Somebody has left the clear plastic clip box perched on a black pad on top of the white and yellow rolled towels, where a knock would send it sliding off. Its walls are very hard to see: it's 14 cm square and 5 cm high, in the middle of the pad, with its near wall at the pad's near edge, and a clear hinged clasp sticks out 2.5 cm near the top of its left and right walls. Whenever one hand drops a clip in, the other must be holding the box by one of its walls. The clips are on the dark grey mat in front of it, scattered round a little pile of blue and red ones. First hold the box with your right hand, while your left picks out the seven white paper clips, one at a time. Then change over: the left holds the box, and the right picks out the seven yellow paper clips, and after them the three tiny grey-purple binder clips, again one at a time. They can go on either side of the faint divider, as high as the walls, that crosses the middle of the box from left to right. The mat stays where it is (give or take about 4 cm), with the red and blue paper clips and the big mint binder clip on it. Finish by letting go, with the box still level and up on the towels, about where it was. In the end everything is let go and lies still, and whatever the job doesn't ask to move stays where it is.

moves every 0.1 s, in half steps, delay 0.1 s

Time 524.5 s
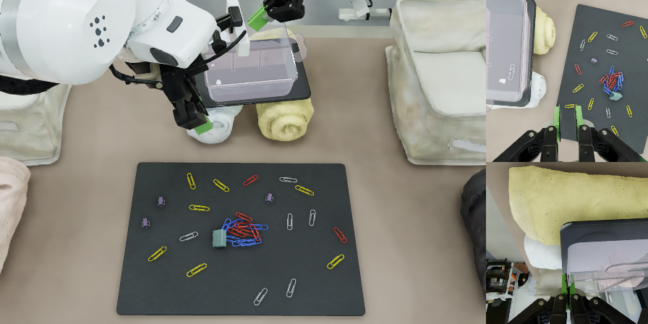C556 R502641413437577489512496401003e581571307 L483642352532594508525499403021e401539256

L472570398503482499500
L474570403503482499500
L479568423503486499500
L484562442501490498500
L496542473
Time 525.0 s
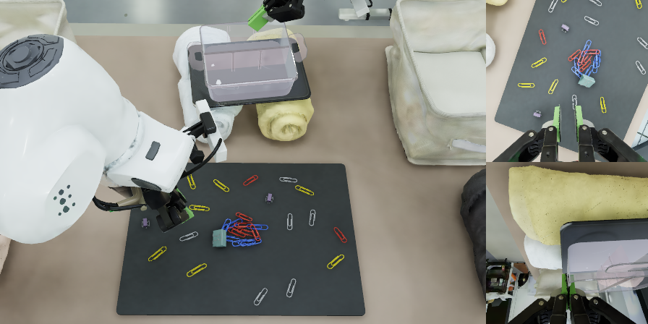C556 R502641413437577489512496401003e581571307 L477658331531594513538500407021e395537245

L500530489
L504512501
L502506501
hold
hold
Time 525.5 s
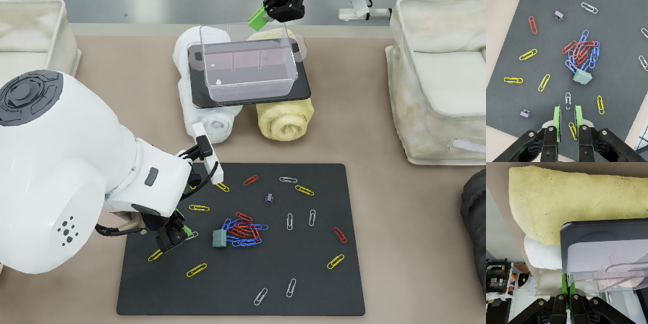C556 R502641413437577489512496401003e581571307 L476664328531594513539500408021e397538247

L509516504
L517536507
L518544509502502501500
L513534510
L505514504
L502508501
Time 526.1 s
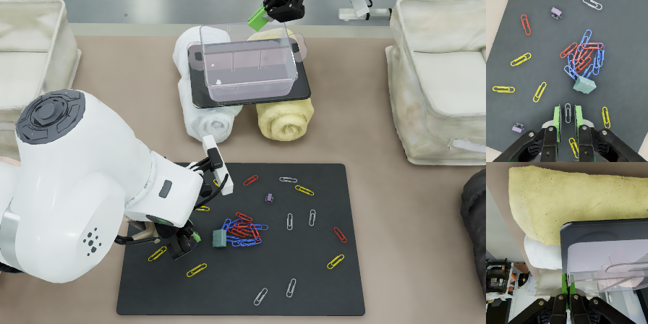C556 R502641413437577489512496401003e581571307 L479671329531594513538500408021e402538253

L501504503
hold
hold
hold
hold
L502500501500500500479
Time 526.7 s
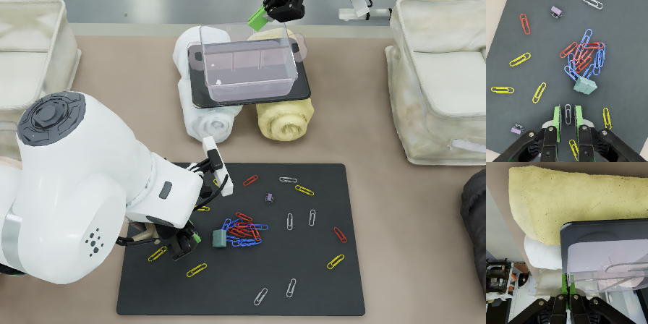C556 R502641413437577489512496401003e581571307 L479672329531594513538500408021e403538254

L500500500500500500479
L500500500500500500481
L500500500500500500490
L501486503500500500493
L502472507500500500493
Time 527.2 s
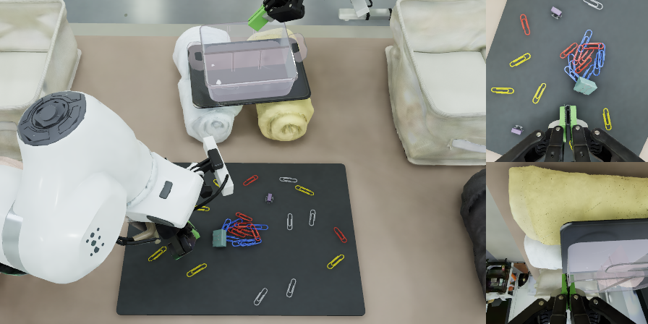C556 R502641413437577489512496401003e581571307 L479671330531594513538500408007e402538253

L504440527498496499493
L507418548498494499493
L513406570499492502493
L518408578499488504493
L521412588499486504493
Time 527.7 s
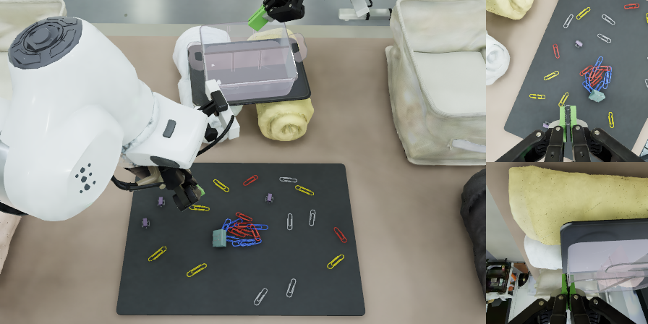C556 R502641413437577489512496401003e581571307 L482653341532594515543500410007e399538251

L520416590499486502493
L521420594499486502493
L522420595499486502493
L524430596499488502493
L525440594499488502493
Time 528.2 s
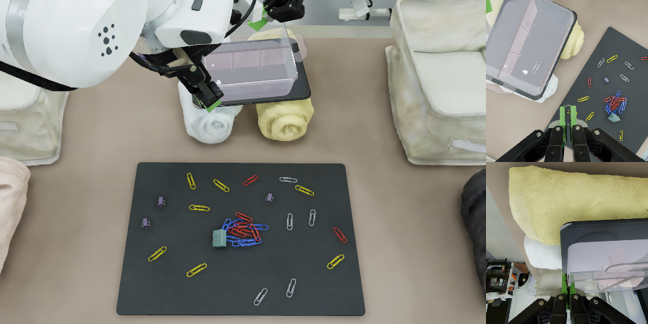C556 R502641413437577489512496401003e581571307 L489629368529594519555500416007e405540261

L522470580497490501493
L518488568499492502493
L512522550499494502493
L512540541500494500493
L507562526500494500493
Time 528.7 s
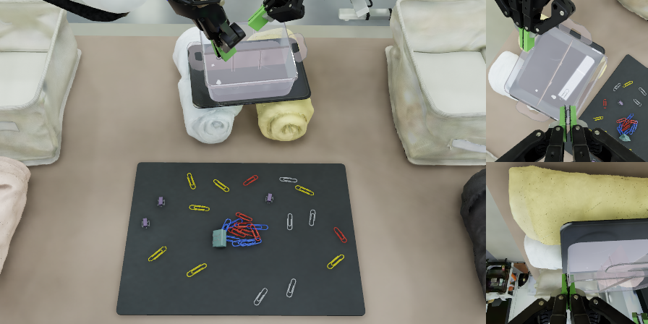C556 R502641413437577489512496401003e581571307 L493629383527594520560500420007e411544272

L504570517
L500552504
L501530503
L499506497
hold
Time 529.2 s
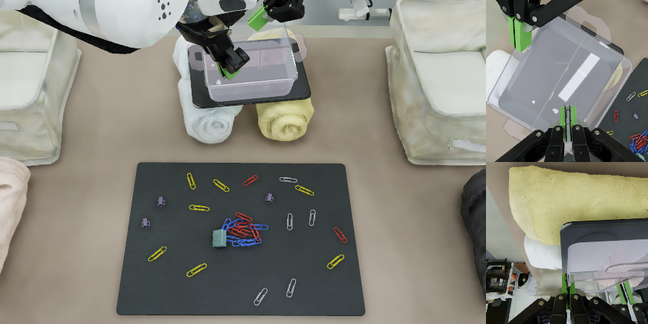C556 R502641413437577489512496401003e581571307 L494642386527594521562500421007e415548277

hold
hold
L499486497500498500514
L499472497500498500514
L498438488500496500514
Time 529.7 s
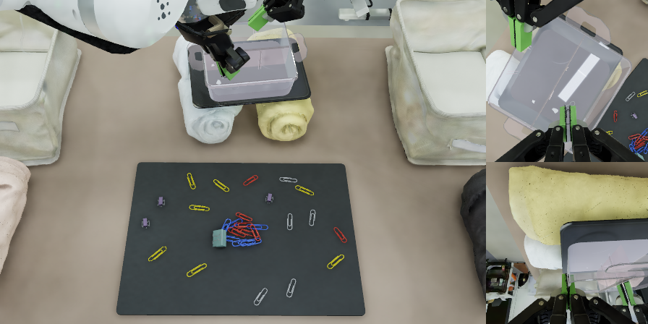C556 R502641413437577489512496401003e581571307 L494640386527594521562500422011e414547276

L499414480499494502506
L503420456499494502500
L505440438499494502500
L509484411499492502500
L509506392499490502500
